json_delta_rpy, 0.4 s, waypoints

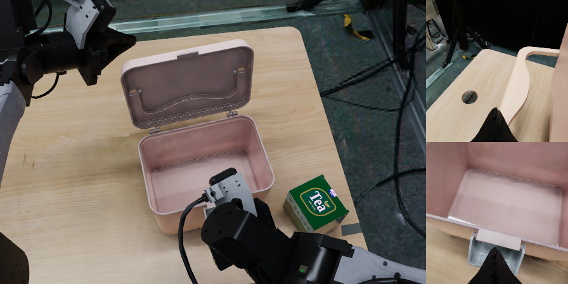R 298 2 128, 68 25 -68, 35 -94 1, 0. L 565 118 261, 38 -85 -35, -91 -40 -2, 0. Camera 56 51 802, 49 -7 -87, -14 -99 0

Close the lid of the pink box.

{"right": {"position": {"x": -0.3, "y": 0.3, "z": 0.0}, "rotation": {"roll": 0.0, "pitch": 0.0, "yaw": 0.1}}, "left": {"position": {"x": -27.3, "y": -8.3, "z": -10.8}, "rotation": {"roll": -0.1, "pitch": 2.4, "yaw": -0.5}}}
